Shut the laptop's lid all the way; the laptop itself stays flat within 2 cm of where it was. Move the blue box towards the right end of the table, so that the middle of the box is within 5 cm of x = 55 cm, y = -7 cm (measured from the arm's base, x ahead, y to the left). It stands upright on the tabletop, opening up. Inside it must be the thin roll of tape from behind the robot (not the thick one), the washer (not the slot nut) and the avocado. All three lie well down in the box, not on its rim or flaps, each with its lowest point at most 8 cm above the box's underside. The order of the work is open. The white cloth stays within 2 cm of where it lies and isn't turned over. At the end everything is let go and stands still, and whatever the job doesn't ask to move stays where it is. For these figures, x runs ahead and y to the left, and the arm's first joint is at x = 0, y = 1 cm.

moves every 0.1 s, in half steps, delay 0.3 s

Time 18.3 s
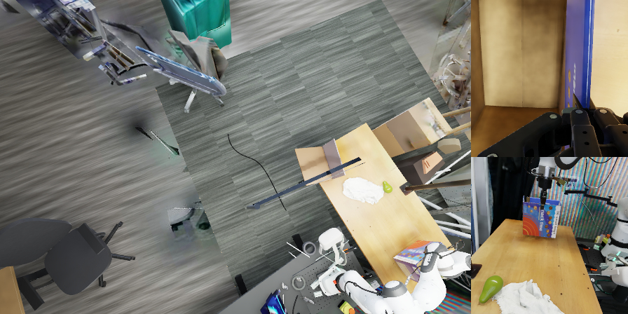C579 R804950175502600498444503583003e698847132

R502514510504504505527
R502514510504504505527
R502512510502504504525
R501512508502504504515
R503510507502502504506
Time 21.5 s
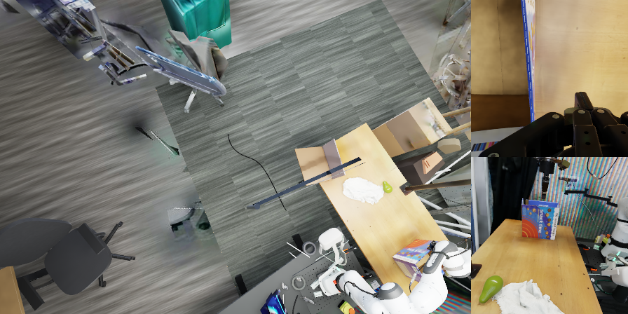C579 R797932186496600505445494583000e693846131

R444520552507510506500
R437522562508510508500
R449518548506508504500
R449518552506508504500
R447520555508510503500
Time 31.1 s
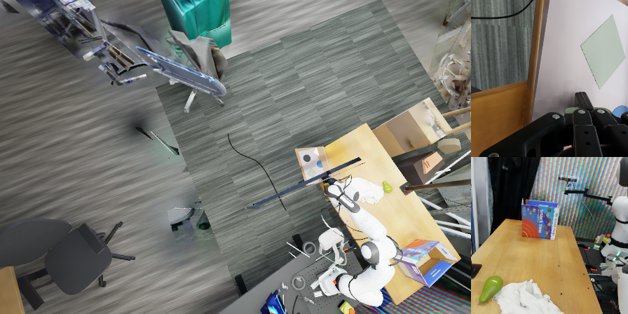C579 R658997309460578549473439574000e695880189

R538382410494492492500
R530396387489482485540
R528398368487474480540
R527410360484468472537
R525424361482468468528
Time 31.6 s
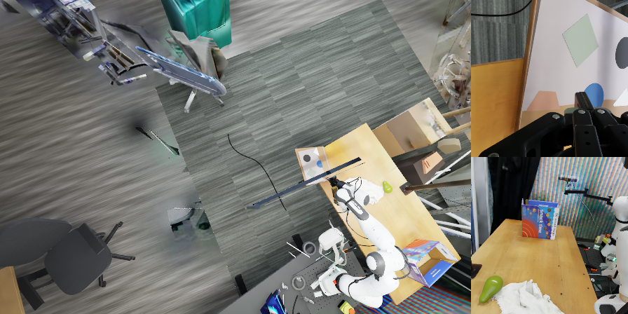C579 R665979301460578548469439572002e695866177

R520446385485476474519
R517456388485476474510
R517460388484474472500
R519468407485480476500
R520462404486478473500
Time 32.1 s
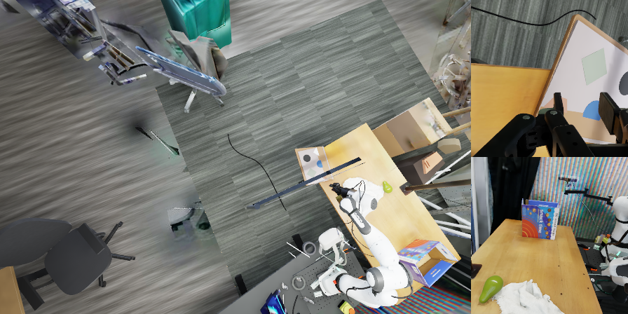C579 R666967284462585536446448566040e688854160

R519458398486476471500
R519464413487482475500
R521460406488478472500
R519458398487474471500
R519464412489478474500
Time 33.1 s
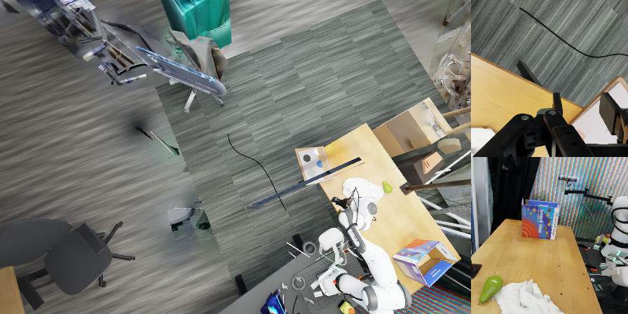C579 R665957257476596513415472545041e678847140

R509470409494474476500
R502470403496472476500
R500470398496470476500
R501472406497472477500
R498472403497472477500
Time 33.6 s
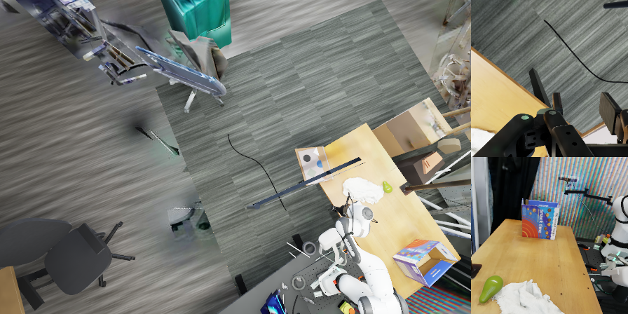C579 R663954245484598507406483530041e672846130

R493474398498470479500
R495478407498472481500
R490480404501470482500
R484482402501468482500
R483482405500470485500
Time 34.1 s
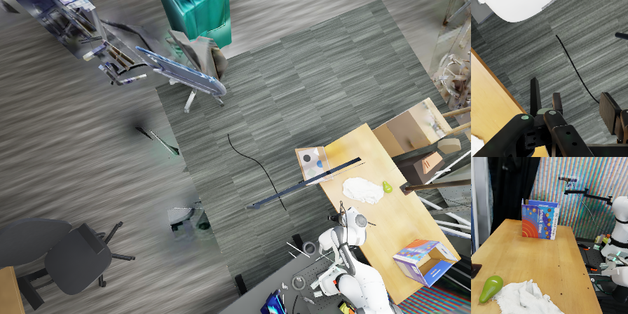C579 R657951232491600502401491509041e667847117

R476484404501470487500
R472486405502470490500
R469490407503470492500
R464492406504470494500
R462492405505470496500
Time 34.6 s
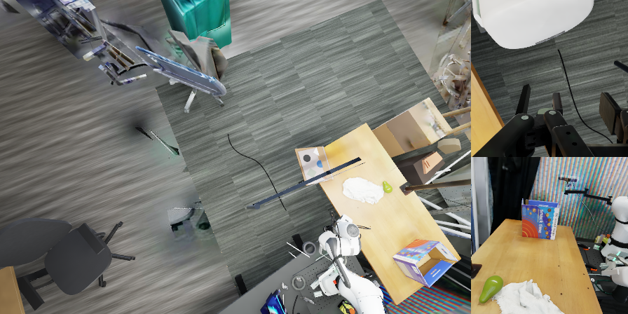C579 R650950217497600499401497487041e665850103

R461492408503470497500
R461494408503470497500
R463494409504470498500
R464496411504470498500
R466498410504470498500
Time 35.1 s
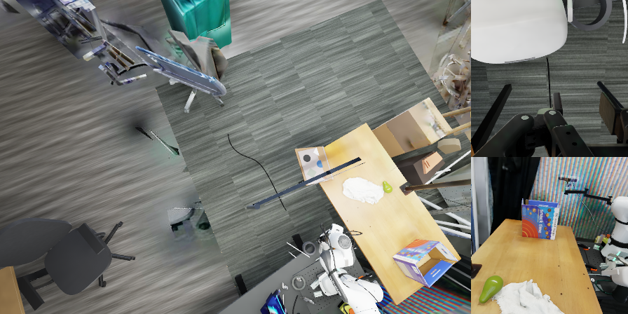C579 R638950201499600499408499462041e669855089

R468502409504470498500
R471504412504470498500
R477508410504470498500
R479512411504470498500
R483512414504470498500
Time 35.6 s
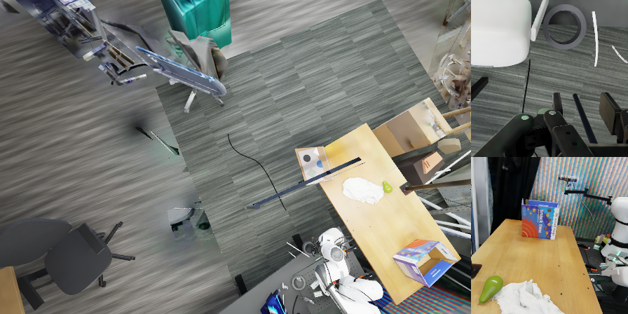C579 R627951185499600499419499441041e676859079

R487516414506470498500
R489520413504470498500
R492522414504470498500
R496526415504470498500
R500528413504470500500e570552459
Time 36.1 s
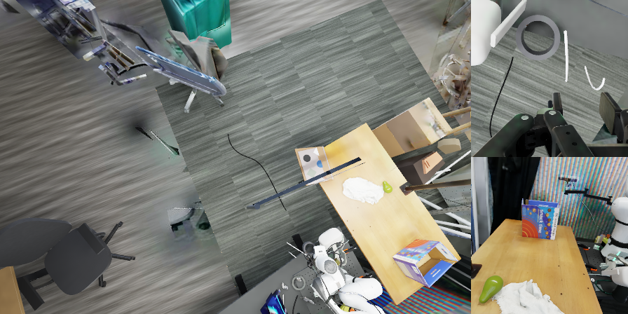C579 R619954169499600499435499424041e685864073

R501530417504472500500e571552463
R507534419506472499500
R509536420506472499500
R509538420504470500500
R510526448505480502500
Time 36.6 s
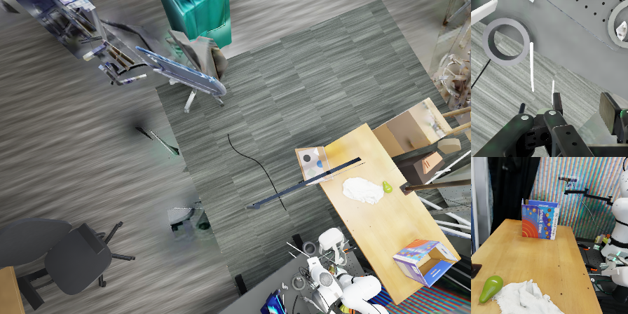C579 R615961152500600498454498411041e696868069

R510528452506480504500e559540486
R507530449506478504500e559538490
R504538439508474503500
R506528458508482503500
R504528455508480503500
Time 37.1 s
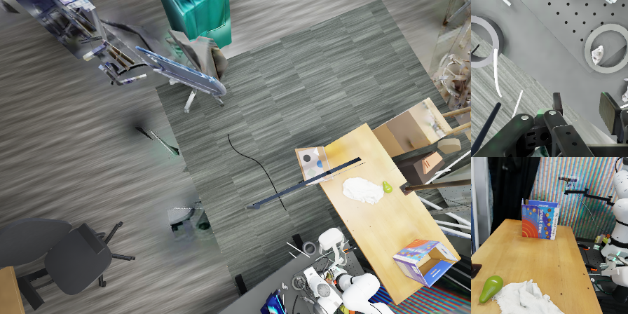C579 R614967137501600497472498404041e707872069

R503530451506478504500
R502538438506474504500e547520508
R503530455505482502500e537520504
R502530458505482502500
R499528463503484503500
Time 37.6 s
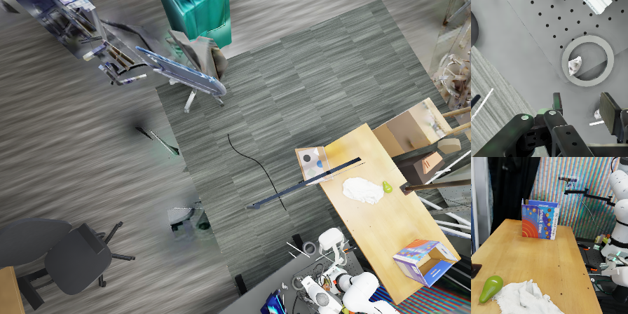C579 R613974124501600498490498401041e714874070

R499528461503484503500
R500526465503486503500
R498522470503488503500
R498516481503492501500e507504501
R498512486501494502500e505508496
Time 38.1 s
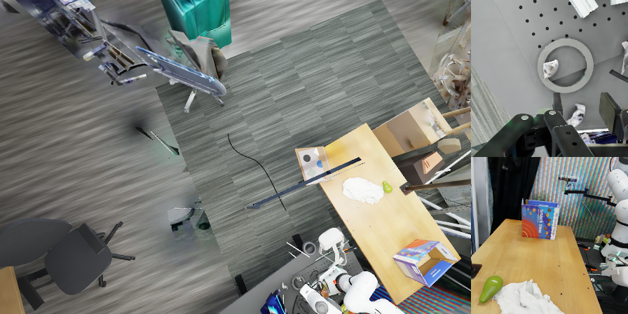C579 R613980113500600499504499400041e718875072

R496508491501496502500
R494504492503496503500
R492504492
R492504491503498503500
R493504490502498504500
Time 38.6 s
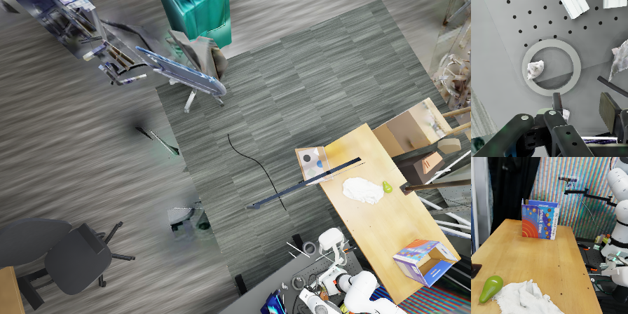C579 R613984108501600499512499401041e719875073

R493502494
R496500500e504508494
R495498504e504510494
R496496506
R495494509
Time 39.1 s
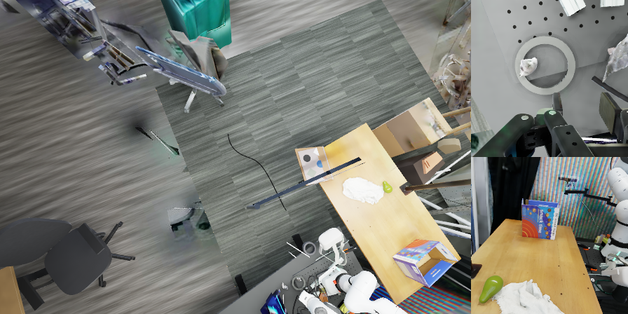C579 R613985105500600500516499401041e719875073

R496494511
R496494511
R496494511
R498494510
R499496507
R501498506
R502500506
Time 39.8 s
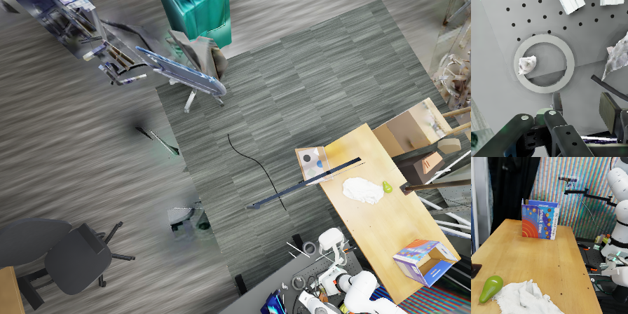C579 R612985105499600500516500401041e719876072

R503502503
R503502501
hold
hold
hold
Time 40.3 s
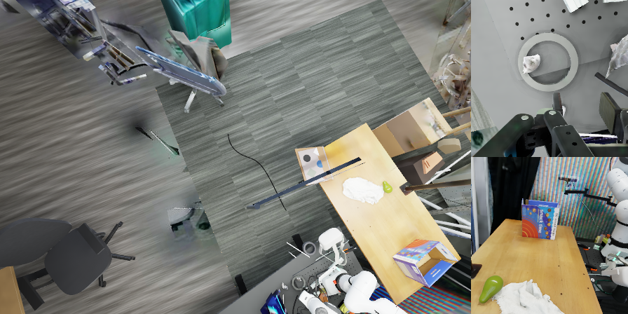C579 R612985106498600501515501401041e720877072

R498510496499508498500
R494520496499516498500
R489540494499530498500
R481554491499540498500
R475562487499546498500
R469564483497550499500e415486469
R467568479496552500500e410490469
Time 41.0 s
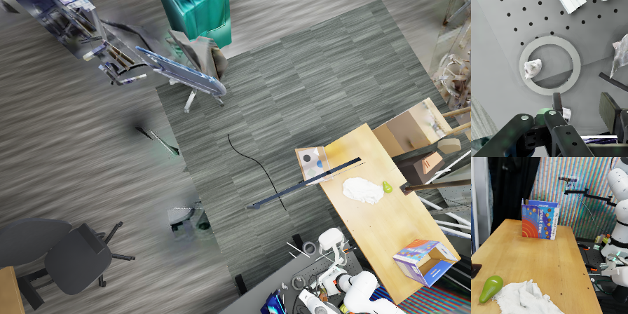C579 R612987107499600501504501400041e717877070

R467570479496552502500
R471574482498542501500
R475572482498532501500
R480566483498522501500
R482554484496516502500
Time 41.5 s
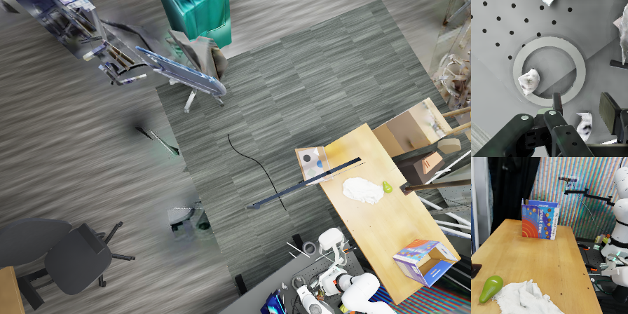C579 R609999106500600502472502404041e704878063

R485544485496514502500
R487530484497510503500
R489524485
R491522484
R492522486
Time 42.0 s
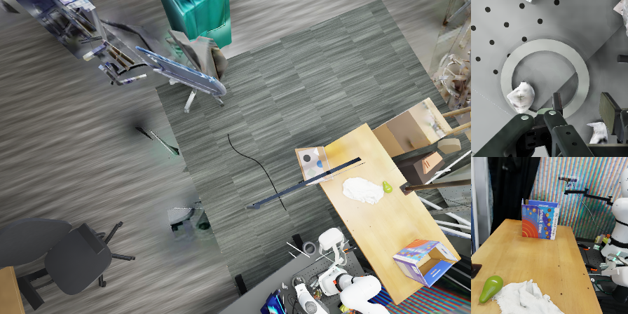C579 R607999106501600501459502409041e693880058

R493522488
R492522491
R490522491
R489516494
R489508494499494503500
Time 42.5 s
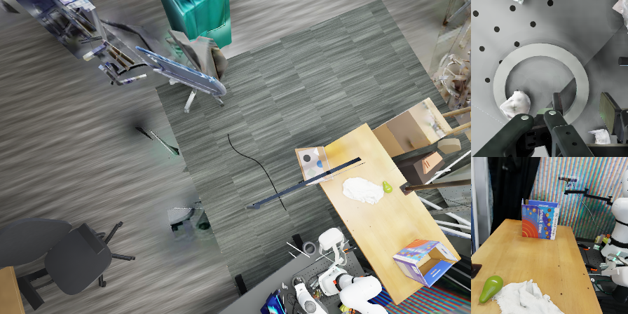C579 R607999105501600501456501410041e690881057

R489504494499494503500
R489502494500494504500
R491502493500494504500
R491502495502494504500
R494502496
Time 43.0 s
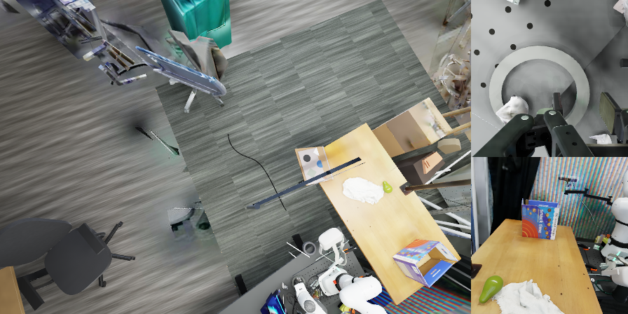C579 R607999105501600501455501411041e688882056

R494502496
R497500497
hold
hold
hold
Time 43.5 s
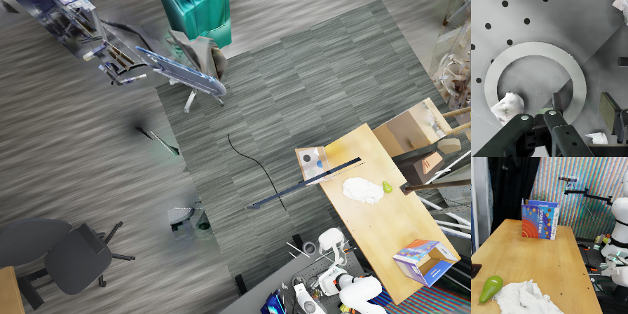C579 R606999104500600502458501409041e688882056

hold
R502502499
R502504499
R502508499
R500512500
R500514500
R500514500
R498510501
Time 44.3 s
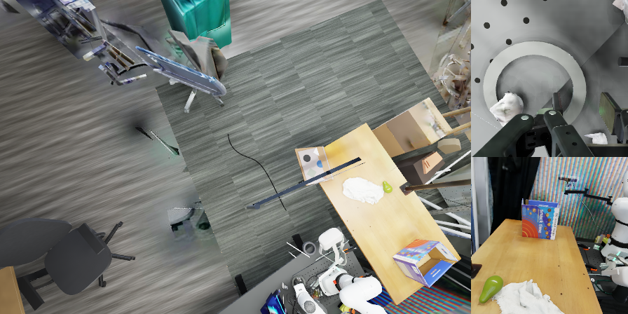C579 R606999104499600501458501409041e687882056

R498506501
R496502502500500500460
R499502503500500500460
R499502503500500500463
R499502503500500500472
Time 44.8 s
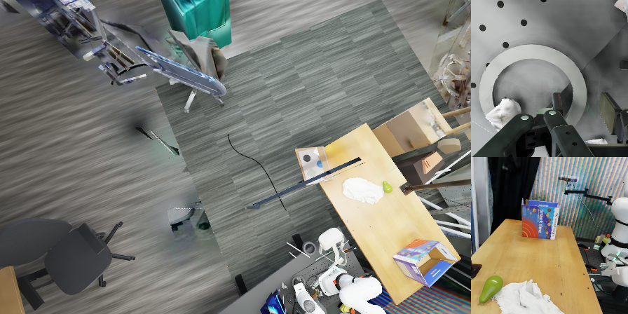C579 R606999104500600501457500409039e686883056

R501500502500500500482
R500500500502500499491
hold
hold
hold
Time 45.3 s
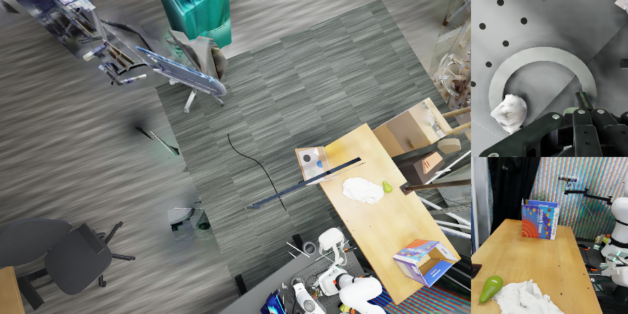C579 R605999104500600500457500410000e685883056

hold
hold
hold
hold
hold
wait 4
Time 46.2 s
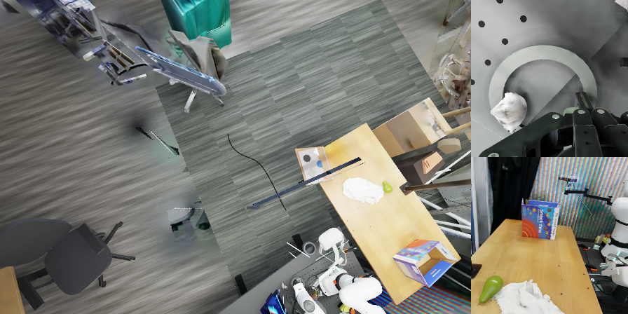C579 R605999104499600501458501409000e685883055

R502500499500500500540
R502500499500500500540
R503500501500500500537
R501500502500500500528
R501500502500500500519
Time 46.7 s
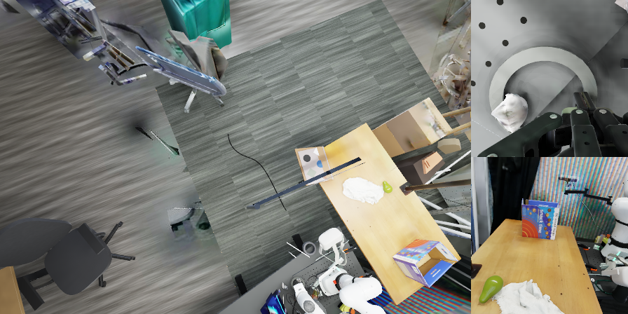C579 R605999104500600501457501409008e686883055

R501500502498500501510
hold
hold
hold
hold
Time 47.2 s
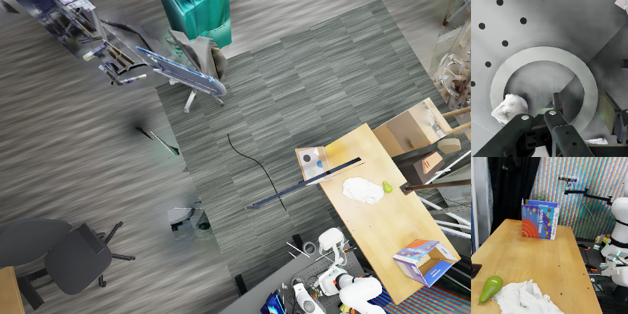C579 R605999104500600501458501409040e686884055

hold
hold
hold
hold
hold
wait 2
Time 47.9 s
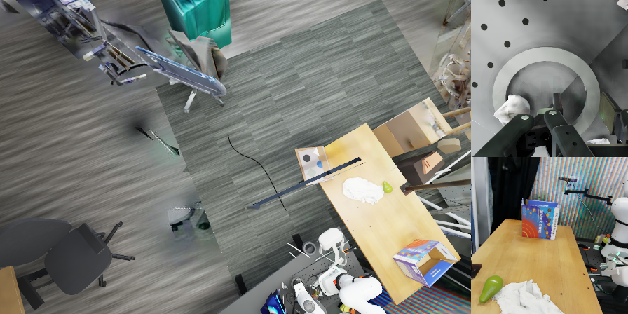C579 R606999104500600501457501410040e686884055

hold
R500476500
R502454499
R507418501499492498500
R518392497501486497500
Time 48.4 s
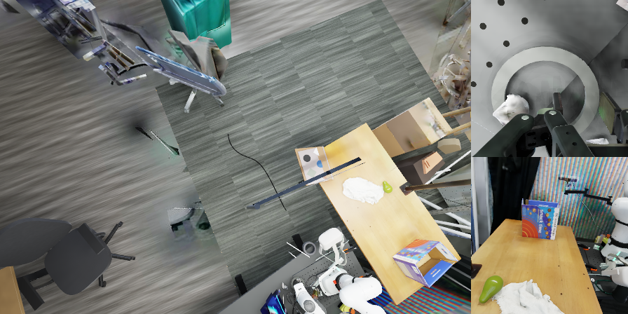C579 R605999104499600501457500410040e687883056

R530396494500476496500
R539410494500468496500
R543432499500462496500
R539444505502456495500
R536450508503454497500
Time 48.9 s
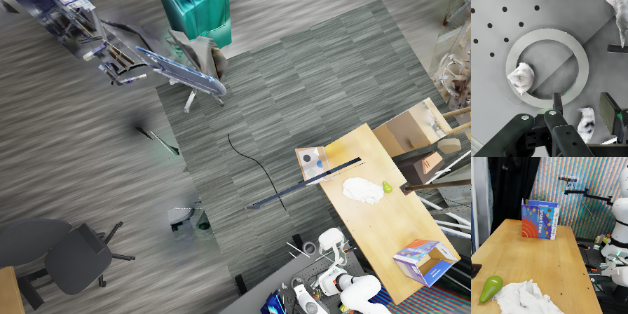C579 R604999105498600500467499406040e696877061

R531450511503454497500
R527446512504452498500
R526444515504452500500
R522454515506460499500e567530510
R519462514507470501500e558534503
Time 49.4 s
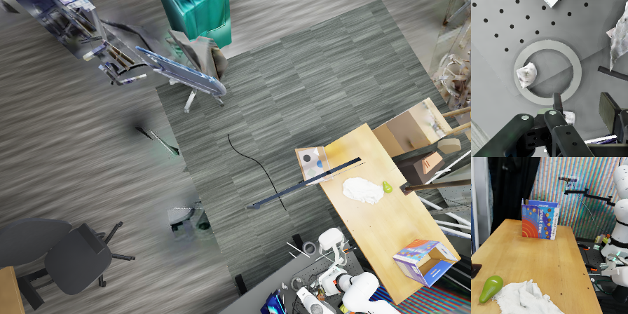C579 R610993105500600497493497400040e709873069

R513476514509482501500
R508484514509490501500
R507490512508494499500
R505492511506496499500
R505492511506498499500
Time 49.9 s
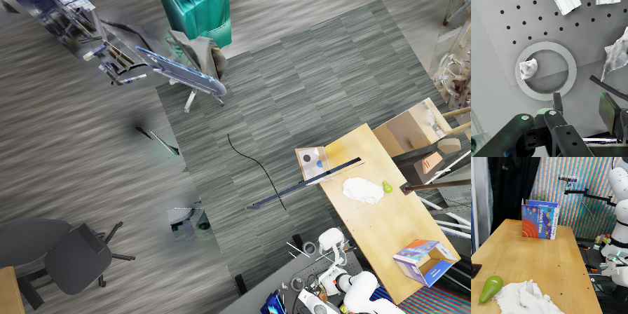C579 R613987105500600496513496401040e717875071

R503494507
R504496505
hold
hold
hold
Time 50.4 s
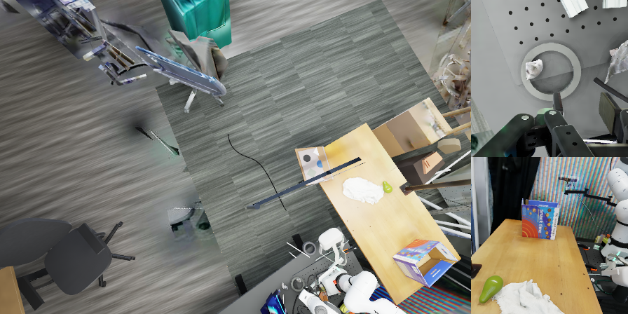C579 R613986106500600499516499401040e719877071

hold
hold
hold
R494510496500510500500
R489522494500518500500
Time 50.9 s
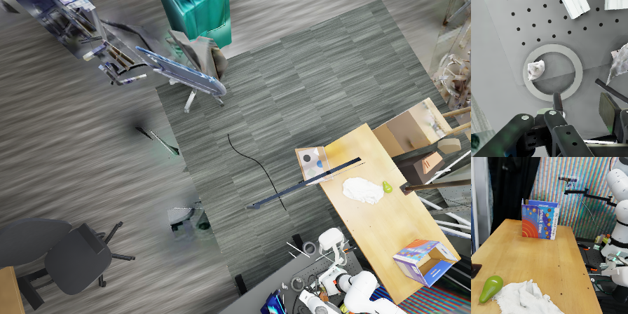C579 R614985107500600500516500401040e720877071

R480540489500530500500
R470556485498540501500
R460566482498548501500
R455568480496552500500
R452572475494554501500
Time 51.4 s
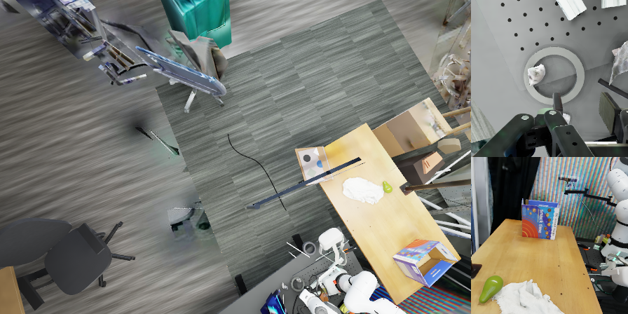C579 R614988107500600501506501400040e718878070

R451574473492554501500e388492463
R456580473493544503500e392498466
R463578479494534502500
R471572482496526502500
R475560482497520503500
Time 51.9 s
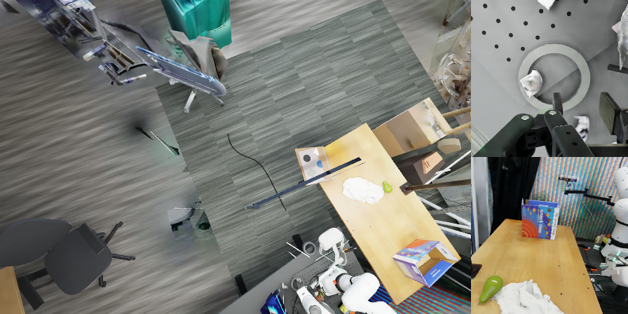C579 R609999105501600502474502403040e705878063

R475550482495516504500
R478536483495510504500
R481530486495506504500
R482528488495504504500
R483528490496502506500
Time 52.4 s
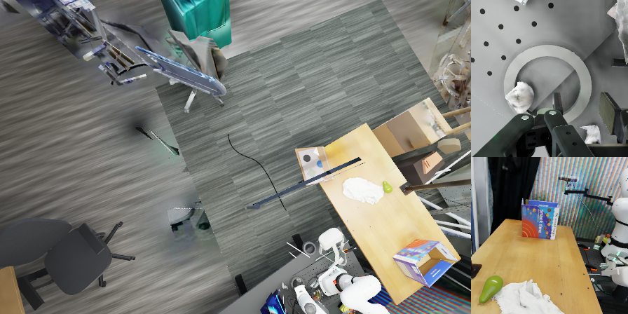C579 R607999104502600502461502408040e694881058

R483528492498502505500
R483528492
R484528494
R482522494498498505500
R481516497498498505500
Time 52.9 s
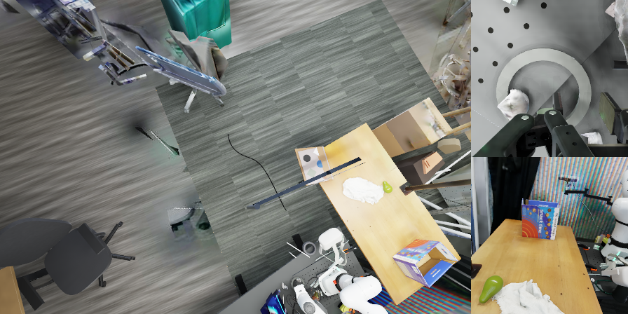C579 R606999103502600501458502409040e690882057

R481510497496498506500
R481508497496498506500
R481508497498496505500
R481508497498496505500
R486508497
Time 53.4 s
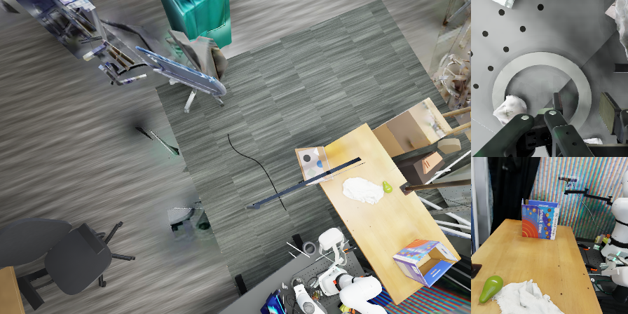C579 R607999103503600501457502410040e689883056

R490506498
R496502500
hold
hold
hold
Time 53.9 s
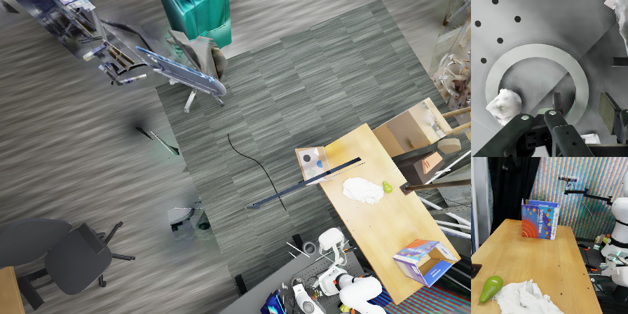C579 R604999103500600500459500409040e687883056

R503500497
R503500497
R503500497
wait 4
R502502499
R503504501
R501508502
R501512502
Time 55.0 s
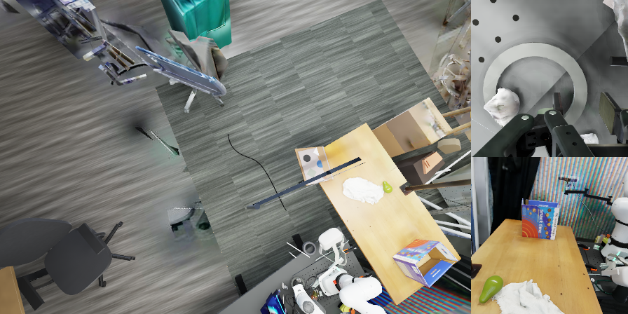C579 R604999102500600500459500409040e686883056

R500514504
R498514505
R495512509
R492508508
R492504508500500500460
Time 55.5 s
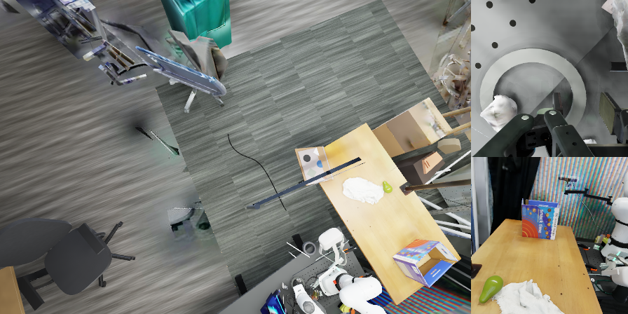C579 R605999101500600499459500409040e686883056

R491504508500500500460
R492504508500500500463
R492504506502500499473
R493502505502500499482
R495502504502500499483
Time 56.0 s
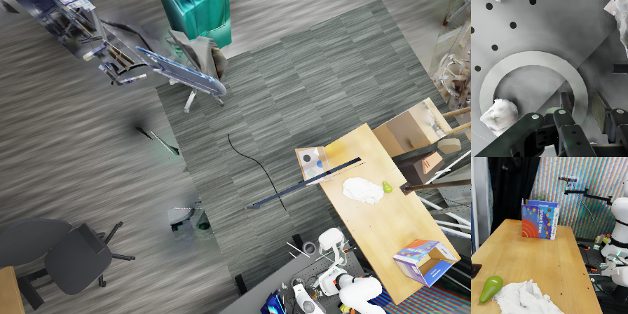C579 R605999102500600499458499409023e686883055

R498502505502498499483
R500502504502498499483
R502502504
R502502504
R503502503
